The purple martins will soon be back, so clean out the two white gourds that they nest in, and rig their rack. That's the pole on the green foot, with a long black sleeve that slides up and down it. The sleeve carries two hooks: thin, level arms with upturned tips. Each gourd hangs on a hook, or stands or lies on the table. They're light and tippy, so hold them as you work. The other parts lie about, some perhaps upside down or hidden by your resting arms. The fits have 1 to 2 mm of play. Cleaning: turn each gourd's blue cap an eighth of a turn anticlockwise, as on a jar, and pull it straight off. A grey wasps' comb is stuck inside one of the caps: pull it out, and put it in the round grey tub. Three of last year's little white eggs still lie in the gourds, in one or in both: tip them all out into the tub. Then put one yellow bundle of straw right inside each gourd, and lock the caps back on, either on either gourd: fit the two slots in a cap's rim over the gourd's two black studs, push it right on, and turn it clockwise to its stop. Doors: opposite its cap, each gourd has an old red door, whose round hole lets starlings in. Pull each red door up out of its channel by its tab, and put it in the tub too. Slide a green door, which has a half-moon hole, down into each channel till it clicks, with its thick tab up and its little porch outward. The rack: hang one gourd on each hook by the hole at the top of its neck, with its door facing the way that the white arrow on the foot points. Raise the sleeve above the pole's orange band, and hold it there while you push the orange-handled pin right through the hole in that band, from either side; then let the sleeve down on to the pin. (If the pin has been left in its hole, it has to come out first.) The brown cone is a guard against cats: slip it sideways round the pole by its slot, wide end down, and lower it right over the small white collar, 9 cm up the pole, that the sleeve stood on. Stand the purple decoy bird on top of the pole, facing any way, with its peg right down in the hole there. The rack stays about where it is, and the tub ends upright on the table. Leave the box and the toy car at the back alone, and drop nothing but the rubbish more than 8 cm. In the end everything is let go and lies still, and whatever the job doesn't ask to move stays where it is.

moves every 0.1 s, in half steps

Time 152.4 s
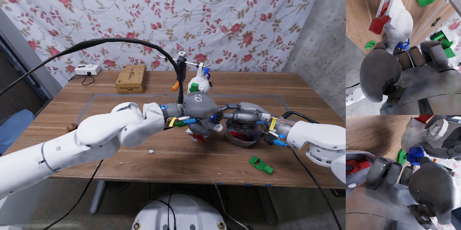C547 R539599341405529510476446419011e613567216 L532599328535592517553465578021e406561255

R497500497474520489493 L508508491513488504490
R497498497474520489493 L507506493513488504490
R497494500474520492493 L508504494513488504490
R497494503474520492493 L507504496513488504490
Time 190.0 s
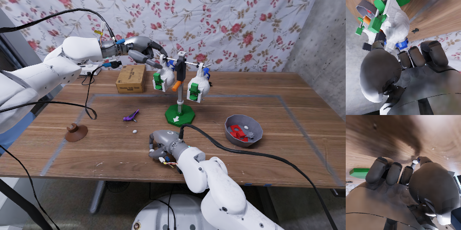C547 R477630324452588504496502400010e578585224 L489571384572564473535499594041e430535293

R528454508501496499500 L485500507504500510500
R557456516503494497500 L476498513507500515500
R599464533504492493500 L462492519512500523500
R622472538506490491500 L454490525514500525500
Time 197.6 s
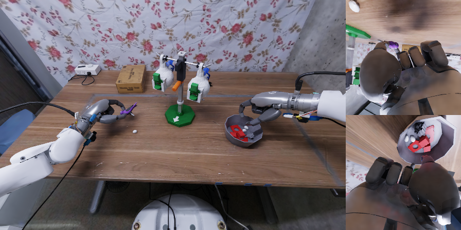C547 R569612347468595500528509404027e625549237 L444618366564567538458488590018e395558236

R412488433494498506500 L414430497511514480490
R389490422494496506500 L425418502518516493490
R385496423493496507500 L453410508527518504490
R375502439494496509500 L513398507537520522490
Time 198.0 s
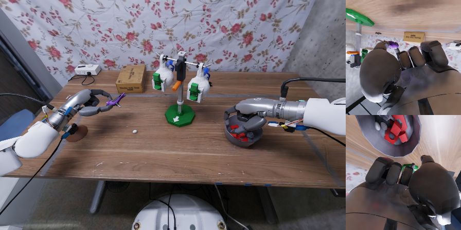C547 R549610335465594496528507404027e625550230 L435603365571560538470476592018e392553238

R372506456494496509500 L544396509544518535490
R364512470494496509500 L576386505548522539490
R358510484497496509500 L582390505549520542490
R356508490499498510500 L583386503549520542490
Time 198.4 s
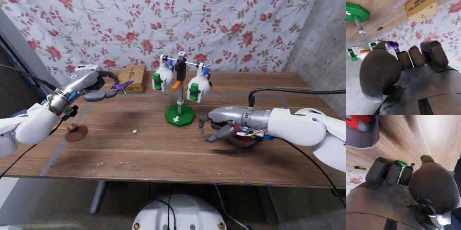C547 R525614329461592492529504404027e617561231 L448583366558564550494442581018e389547239

R356506493497498511500 L585384502549522542490
R356506493496498510500 L588390505547520541490
R357508497496496510500 L589390509547520538490
R363510511497496509500 L598398509544520532490
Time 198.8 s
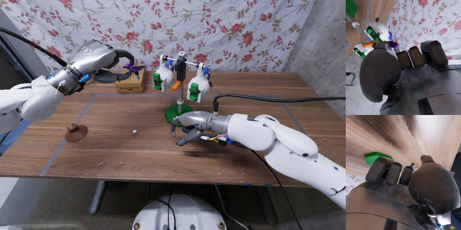C547 R499618328457589489530503405027e603572238 L465564367548562563525422558017e388543243

R370514524497498509500 L599402513541518529490e519510544
R375512545499500507500 L610412513537518522490
R379514561497500506500 L616414516534518517490
R385512575 L623422517531518514490
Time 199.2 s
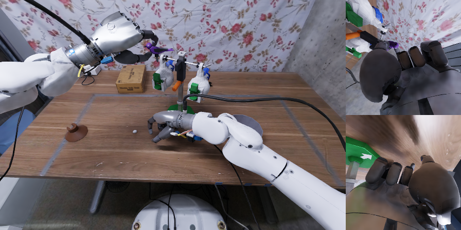C547 R476623336453587487530501404027e585577249 L486549369545554571544417534017e393545253

R389512582501498504500 L626426517528518514490
R410510572 L603446514523516511490
R431512562 L579468513518512507490
R464506537 L541494509510506504490
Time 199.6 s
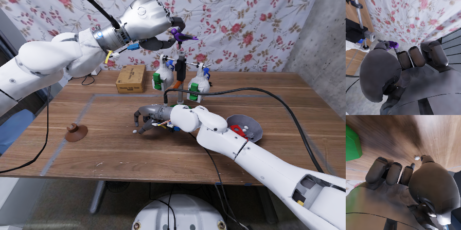C547 R461627349452587486530502405027e570575262 L503542372548547574553417518017e400547264

R483498514 L518510501
R494496503 L503510503
R496498501 L501506501
R496498501
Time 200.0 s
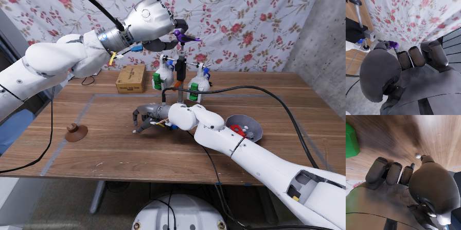C547 R460627350452587487530502405027e569574263 L504543372548546574553417517017e401548265

R497496500
hold
hold
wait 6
L497502503501496496490
